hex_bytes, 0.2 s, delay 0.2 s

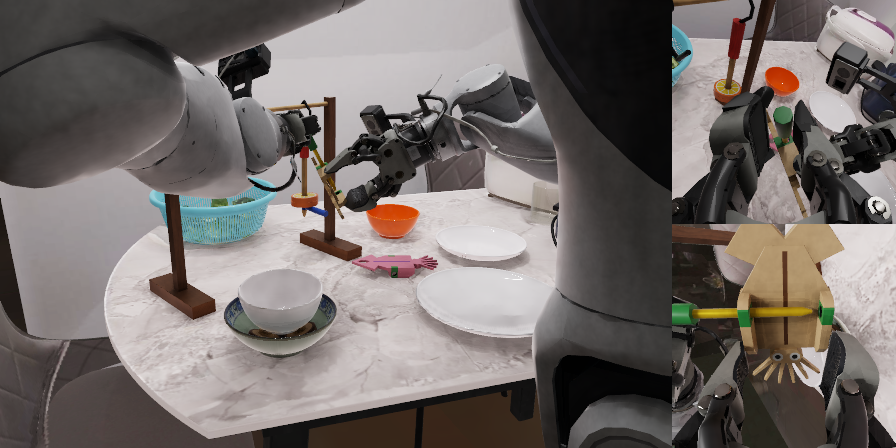R 6 213 800, -88 47 1, 46 86 22, 60. L -47 129 808, 29 8 95, 90 -36 -25, 13. Camera 407, 0 32 95, 100 0 0

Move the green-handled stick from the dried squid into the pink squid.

80D8077FD7FB8097FC9FA9278077877FD7FA809FFF
